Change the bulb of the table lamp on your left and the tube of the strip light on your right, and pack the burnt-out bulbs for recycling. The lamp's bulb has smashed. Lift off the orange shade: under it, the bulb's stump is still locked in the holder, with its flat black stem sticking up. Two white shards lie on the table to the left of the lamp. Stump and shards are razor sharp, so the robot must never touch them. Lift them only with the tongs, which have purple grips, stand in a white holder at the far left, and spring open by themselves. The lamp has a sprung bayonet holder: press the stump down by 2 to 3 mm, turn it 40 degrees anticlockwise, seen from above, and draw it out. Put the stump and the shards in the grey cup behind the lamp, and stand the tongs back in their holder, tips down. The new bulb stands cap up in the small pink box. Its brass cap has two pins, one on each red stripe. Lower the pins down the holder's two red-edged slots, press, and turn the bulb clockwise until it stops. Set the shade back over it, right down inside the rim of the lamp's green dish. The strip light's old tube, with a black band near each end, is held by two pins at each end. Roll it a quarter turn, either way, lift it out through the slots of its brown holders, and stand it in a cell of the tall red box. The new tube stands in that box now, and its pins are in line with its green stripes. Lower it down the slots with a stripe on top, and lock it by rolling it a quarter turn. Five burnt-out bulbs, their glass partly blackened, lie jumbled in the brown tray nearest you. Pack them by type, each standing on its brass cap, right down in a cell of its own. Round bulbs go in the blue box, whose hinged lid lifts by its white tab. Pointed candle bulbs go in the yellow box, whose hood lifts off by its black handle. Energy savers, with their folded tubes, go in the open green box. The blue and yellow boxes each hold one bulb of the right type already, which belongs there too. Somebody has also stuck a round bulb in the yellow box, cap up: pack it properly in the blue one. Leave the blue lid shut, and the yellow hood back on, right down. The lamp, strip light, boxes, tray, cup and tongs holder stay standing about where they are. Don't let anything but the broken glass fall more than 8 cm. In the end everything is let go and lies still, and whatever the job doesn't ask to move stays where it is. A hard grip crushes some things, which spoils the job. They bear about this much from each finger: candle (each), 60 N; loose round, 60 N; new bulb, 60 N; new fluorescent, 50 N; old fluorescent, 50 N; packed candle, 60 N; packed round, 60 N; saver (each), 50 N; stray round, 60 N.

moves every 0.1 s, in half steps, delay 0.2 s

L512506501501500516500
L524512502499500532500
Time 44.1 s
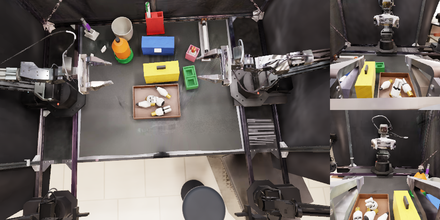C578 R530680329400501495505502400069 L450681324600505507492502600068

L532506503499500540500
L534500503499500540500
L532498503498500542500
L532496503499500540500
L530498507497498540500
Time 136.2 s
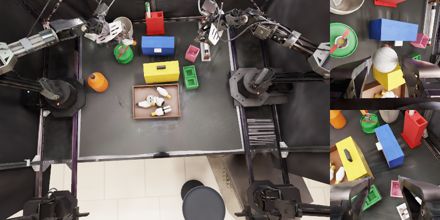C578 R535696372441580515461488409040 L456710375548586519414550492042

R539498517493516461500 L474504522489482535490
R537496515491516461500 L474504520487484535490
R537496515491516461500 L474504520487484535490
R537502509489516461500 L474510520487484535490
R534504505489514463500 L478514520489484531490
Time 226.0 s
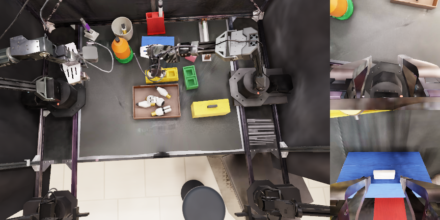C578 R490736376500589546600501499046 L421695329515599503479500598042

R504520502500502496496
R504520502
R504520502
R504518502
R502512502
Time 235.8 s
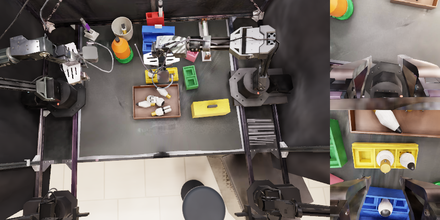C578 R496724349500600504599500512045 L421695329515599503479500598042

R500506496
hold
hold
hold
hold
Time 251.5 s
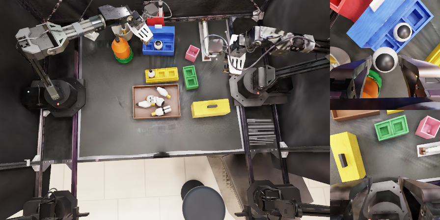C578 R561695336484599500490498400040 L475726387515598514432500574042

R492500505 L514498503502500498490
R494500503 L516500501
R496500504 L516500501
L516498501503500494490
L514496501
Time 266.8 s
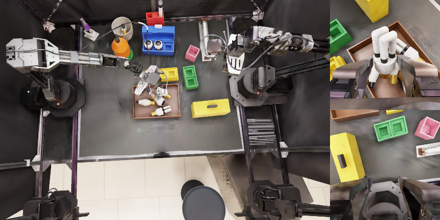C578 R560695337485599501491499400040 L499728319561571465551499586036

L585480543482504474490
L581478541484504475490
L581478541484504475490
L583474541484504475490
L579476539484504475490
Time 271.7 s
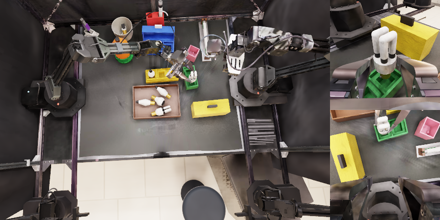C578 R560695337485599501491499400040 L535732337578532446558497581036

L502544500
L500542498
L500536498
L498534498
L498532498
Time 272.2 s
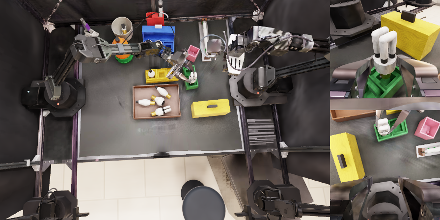C578 R560695337485599501491499400040 L536734337578532446558497582036

L498530498
L498530498
L498522498
L500512500
L500508500
hold
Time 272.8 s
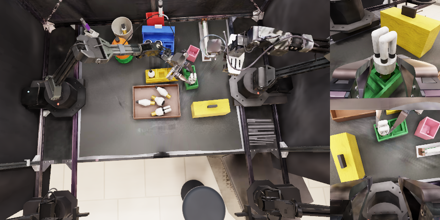C578 R560695337485599501491499400040 L535738337577533446558499582036

hold
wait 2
L500506500
L500512500
L502516500
L502516500
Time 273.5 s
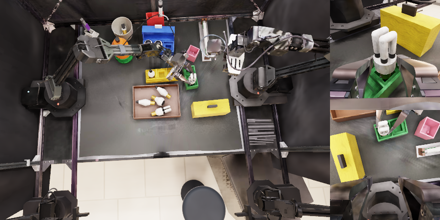C578 R560695337485599501491499400040 L535739337577533446558499581036

L502510500
L502504500
L502500500500500498514
L500500500500500498511
L500498500500500500509
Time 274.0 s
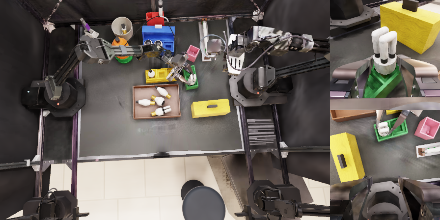C578 R560695337485599501491499400040 L536741337577533446558499581037

hold
hold
hold
L496478498502502500500
L494456497
L494434497
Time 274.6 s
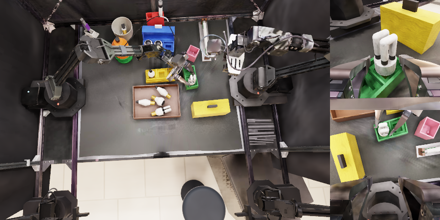C578 R560695337485599501491499400040 L536742337577534445558499581047

L494418497
L492412497
L490416497504500500500
L468430495504496504500
L450446494505492510500
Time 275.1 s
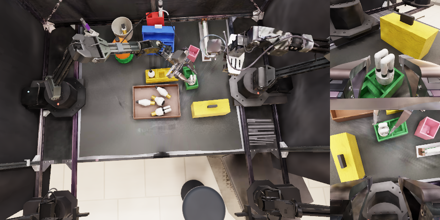C578 R560695337485599501491499400040 L535729337576534445558499581047

L432458492505488516500
L420466491506486519500
L418472491506486519500
L418474491506486519500
L415478489506486521500
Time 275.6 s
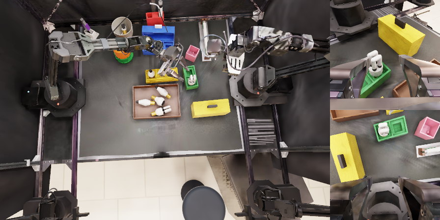C578 R560695337485599501491499400040 L522720337576545454551503586047

L413478486506486521500
L441488489505492514500
L441490489507492515500
L429494488506490519500
L417484487506486521500
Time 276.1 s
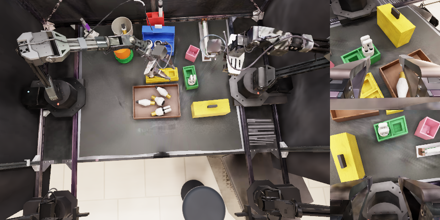C578 R560695337485599501491499400040 L507716336574556462541507591047

L443490487505492514500
R475512492 L441494489507492515500
R447524483500500496500 L429498490506490521500
R428532476501498494500 L416490491506486523500
R449520482 L443496491507492515500
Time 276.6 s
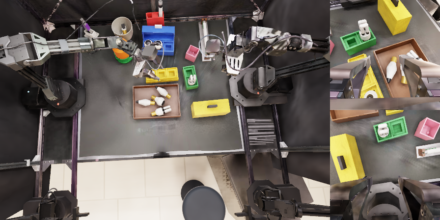C578 R557697336486599501490500401040 L493712335569567471531510595047

R449516482 L441500491507494515500
R438520479500498498500 L429502490504490520500
R424526473 L416496491506488523500
R422526471500496498500 L412494490508488525500
R422526473500496498500 L412496490508488525500
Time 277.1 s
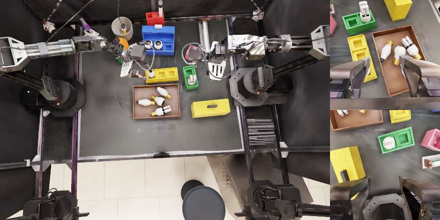C578 R544703332491600501491500400040 L478708334562576480519510598047

R422526471498496498500 L412498492508488525500
R448514479 L442506495505492516500
R448514479500498500500 L442506497505492516500
R438516475 L432504494504490522500
R426522470498498500500 L418500493506488525500
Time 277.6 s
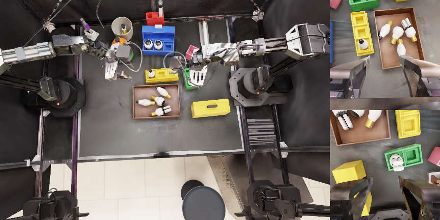C578 R530710329495600501493500400040 L463704333553584488508509599047

R450510478 L446506493504494518500
R448510477498498500505 L444506495504492518500
R438512473498498500505 L434506496504488522500
R427520468498498498500 L420500495506488525500
R452508474 L446506495504492518500
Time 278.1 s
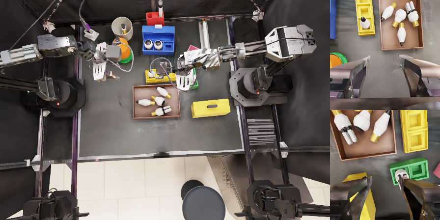C578 R517716325498600500493500400044 L448700332543590495497507600047

R452508474 L448502498504492518500
R440510473498498500500 L438498499504488522500
R429516466 L426490498506486523500
R450504474 L454494500505492516500
R450502472498498502500 L456494498503494516500
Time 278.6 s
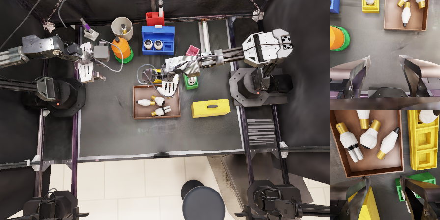C578 R504722321502600499494499400045 L433697330530595501487503599047

R438506471498498500500 L446498495502490522500
R429514466 L433494490502486526500
R452502472 L456498494502492520500
R450498472498498502500 L484502501501498510500
R438500469498498500500 L502506504
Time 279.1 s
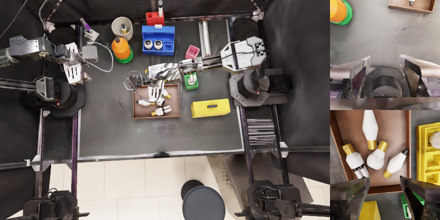C578 R492728318505600499495499400045 L420694328517598503479501598047

R432506468 L506508505
R438504469498498500500 L508508505
R444496471 L508508505
R452490474498498502500 L508508503
R470482477 L506506503
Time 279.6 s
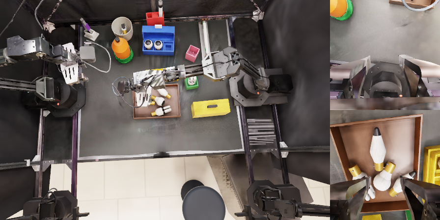C578 R480734314509600498496499400045 L420694328516599503479500598047

R478482480499498506500 L502502502
R480484478497498506500 L500502500
R480486480497498506500
R485480483
R489478487499498506500
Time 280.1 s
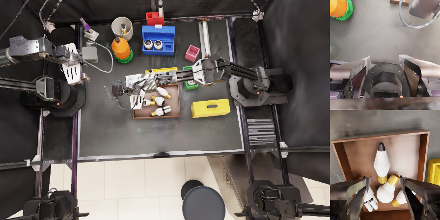C578 R475738312511599498496498400045 L421695329516599504479500598047

R493478489501498506500
R495482492501498508500
R495484492501498508500
R497484492501498506500
R499476490
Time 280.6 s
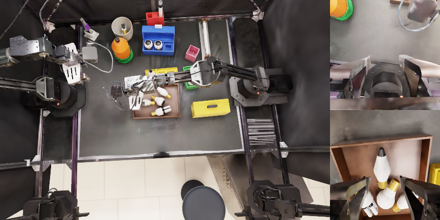C578 R473741313510599499496499400045 L421695329516599504479500598047

R499472488
R499472488
R499472488
R499474490
R499474494
R498478498
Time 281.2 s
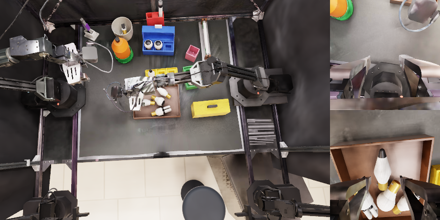C578 R473741312510600500497500400045 L421695329516599504479500598047

R498484500
R500492500
hold
hold
hold
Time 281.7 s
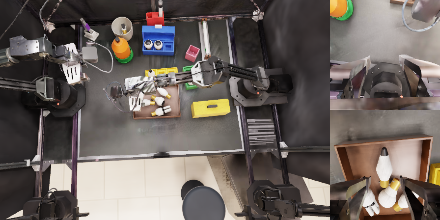C578 R473738311508600499497500400045 L421695329516599504479500598047

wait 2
R500516500
R500530498
R502540500
R502542500
R502530500
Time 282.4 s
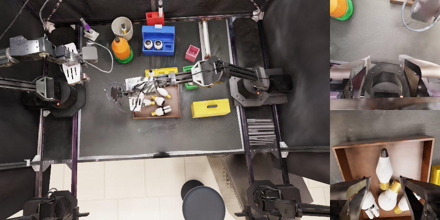C578 R473742311507600499497500400045 L421695329516599504479500598047

R502528500
R502530500
R502528500
R504530500
R504530500
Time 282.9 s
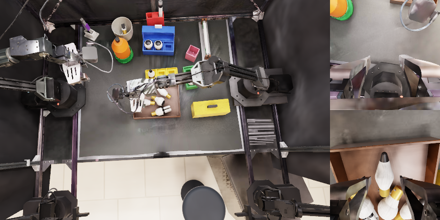C578 R473746311506600499497499400045 L421695329516599504479500598047

R504526500
R504528500
R506532501
R506532501
R506526501
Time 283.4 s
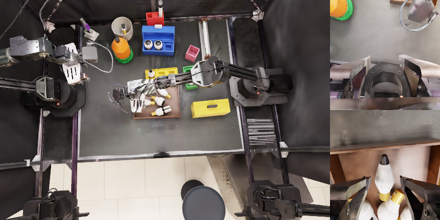C578 R473748311506600499497499400045 L421695329516599504479500598047

R506524501
R506524501
R506524501
R506524501
R506520501
R504514500500500498460
R502508500500500498460
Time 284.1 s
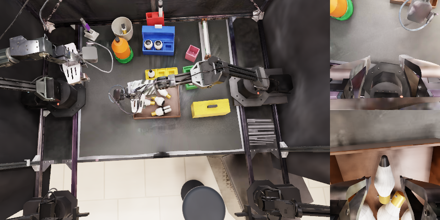C578 R473750311507600499497500400045 L421695329516599504479500598047

R502504500500500500469
R502504500500500498469
R502504500500500500469
R502504500
R502504500
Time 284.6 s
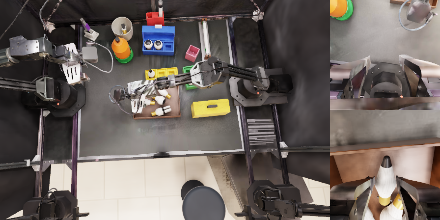C578 R473751311507600499497500400033 L421695329516599504479500598047

hold
hold
hold
hold
hold
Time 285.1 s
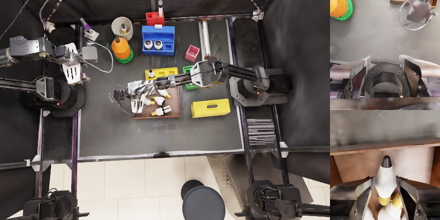C578 R473751311507600499497500400033 L421695329516599504479500598047

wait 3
R494470499500500502490
R488436497499500506490
R488412499499500508490
R488398501499500510490
R495404514506506519490
R500416526516512525490
R505436533519516532490
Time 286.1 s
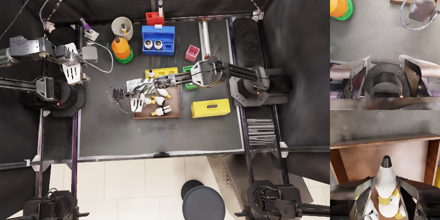C578 R474742312507600501496501400033 L421695329516599504479500598047

R511452533521518536490
R511456533521520538490
R511458531521520538490
R511460533523520538490
R511460533523518538490
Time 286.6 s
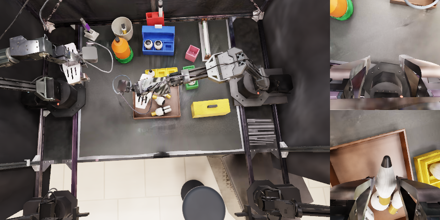C578 R477736319487598517478514404033 L421695329516599504479500598047

R511460533523518538490
R511460535523518538490
R511464533523518536490
R511462535523516536490
R513464533523516536490
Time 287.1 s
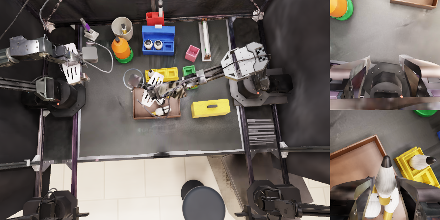C578 R481732326469587537456521413033 L421695329516599504479500598047

R513464533523518536490
R513466535523518534490
R513466535523518534490
R515472535525518532490
R517478538527518530490
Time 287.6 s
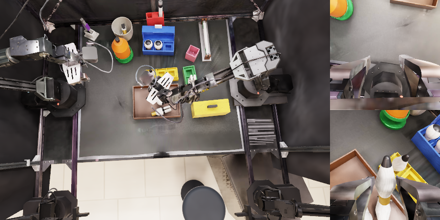C578 R485729332457571556437521425033 L421695329516599504479500598047

R515478535527518530490
R517480536528520528490
R519482536528520528490
R519486536528520528490
R519484536528520528490
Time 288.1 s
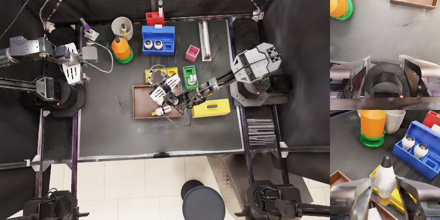C578 R489726339454549574421515441033 L421695329516599504479500598047

R519482536528520528490
R519482534526520528490
R520484530524518526490
R512490525520516522490
R508494521518514520490
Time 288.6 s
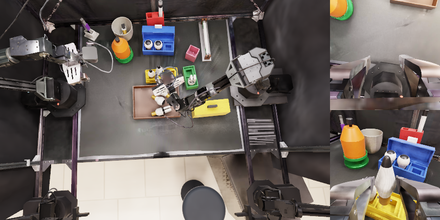C578 R494723346460527587410504457033 L421695329516599504479500598047

R505502512513508511490
R503506508507504507490
R501508506
R501510506504502500490
R503512508
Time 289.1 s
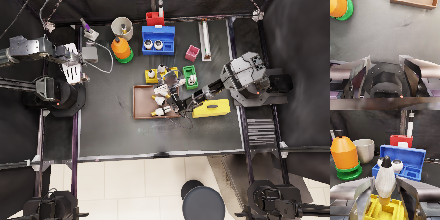C578 R495724348463518591407499463033 L421695329516599504479500598046

R505512508504504498490
R505508508
R503502508
R501498508
R501498508
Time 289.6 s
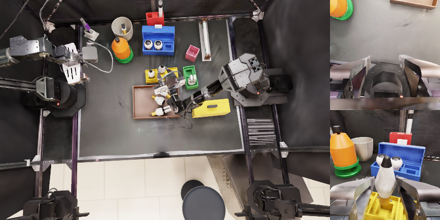C578 R496727349464518591407500463033 L421695329516599504479500598046

R501498508
R501496506
R500496504
R500496504
R498498504
R498500504
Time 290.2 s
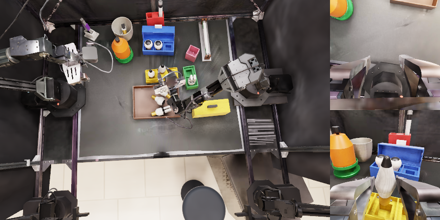C578 R496727349465517592407500464033 L421695329516599504479500598046

hold
hold
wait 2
R502498500494502497490
R502496500491504493490
R500512500493502493490
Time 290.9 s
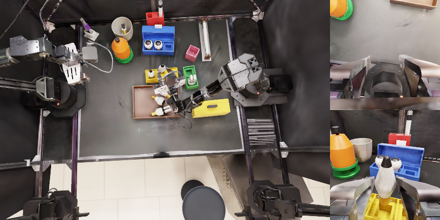C578 R496727349465517592407500465033 L421695329516599504479500598046

R498520500
R498526500498498498490
R498528498
R498524498
R498518500
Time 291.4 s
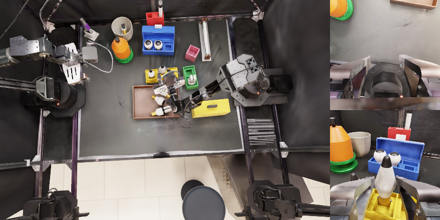C578 R496731349466521592406503465033 L421695329516599504479500598046

R496516500
R496516500
R498512498
R496512498
R494512499500498502490
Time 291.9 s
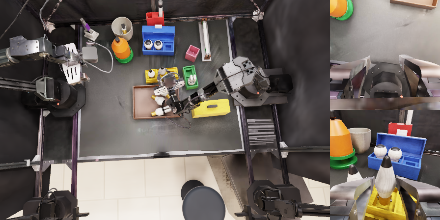C578 R496735349466521592406503465033 L421695328516599504479500598046

R496512500
R498512500
R500504500
hold
hold
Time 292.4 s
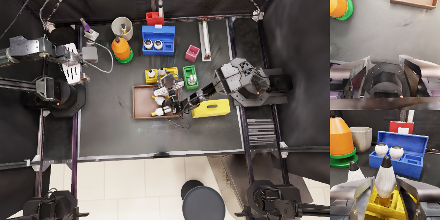C578 R495736349466521592407503464033 L421695328516599504479500598046

hold
R500508500
R500514500
R498518500
R498518500
R498510498
R498504500
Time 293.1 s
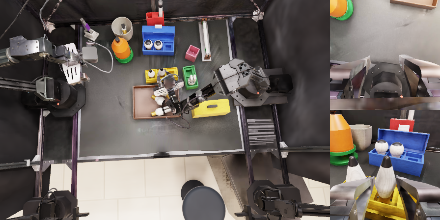C578 R495739349466521591407503464033 L421695328516599504479500598046

R498500498500500500514
R498500500500500500511
R498500500500500500509
hold
hold
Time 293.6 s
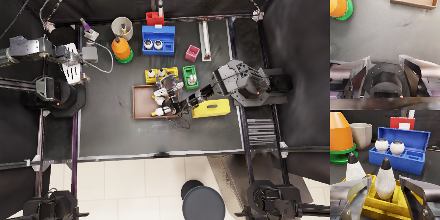C578 R495740349465521591407503464043 L421695328516599504479500598046

hold
R504478500
R508456501500502500500
R510434503
R514422503498504502500
R515438491492498499500
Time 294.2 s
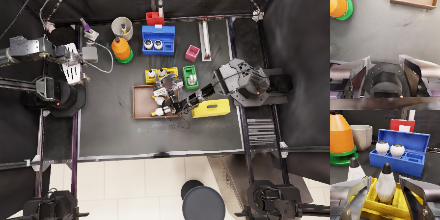C578 R495735349466521592407503465043 L421695328516599504479500598046

R514456479486494499500
R514482457476484496500
R515500437470478495500
R517508423464472495500
R517512421462472493500
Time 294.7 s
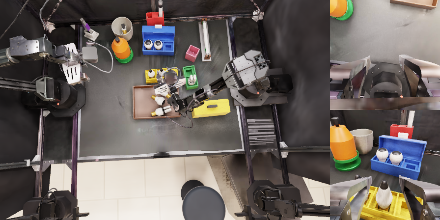C578 R497728345461532586409499459043 L421695328516599504479500598046

R519512421462472493510
R519512421462472495510
R519514419462470493509
R519516419460470493505
R519514423464472493500
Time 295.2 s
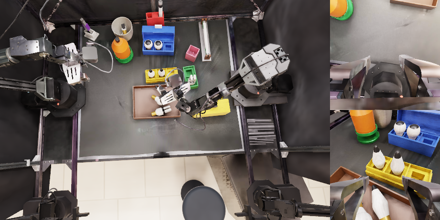C578 R499730329447556564418488443054 L421695328516599504479500598046

R518512433468476495500
R516510451478482496500
R513512461482486496500
R511514465486486497500
R511514471488488497500
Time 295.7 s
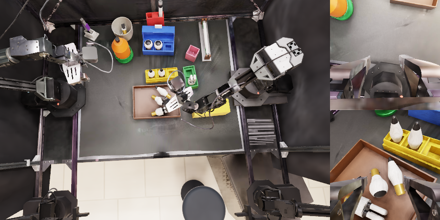C578 R500733317441569543427477436056 L421695328516599504479500598046

R506514480494492497500
R501514488498494498500
R499516490
R497522494
R495522492502496498500
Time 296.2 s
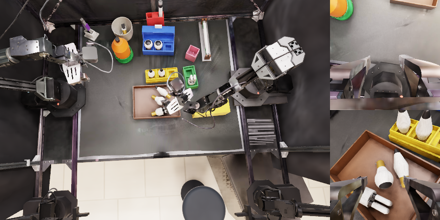C578 R500734313439571536430474433056 L421695328516599504479500598046

R495518494
R495512494
R497506494
R499504494
R499502494
